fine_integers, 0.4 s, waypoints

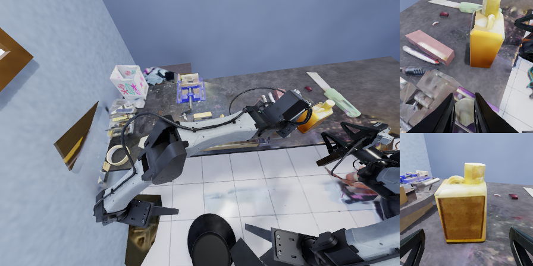R 401 -438 81, 81 58 -4, 58 -81 0, 97. L 398 -246 121, 57 -58 -58, -72 -70 0, 24. Camera 46 -13 564, 49 16 -86, 18 -98 -8
40082,-43847,8119,-19084,-6120,-18291,9730,39771,-24573,12092,23185,-9788,11971,2403

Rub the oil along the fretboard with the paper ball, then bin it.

40109,-43859,8114,-19077,-6143,-18306,9804,39343,-25625,12000,22815,-9909,12224,1710
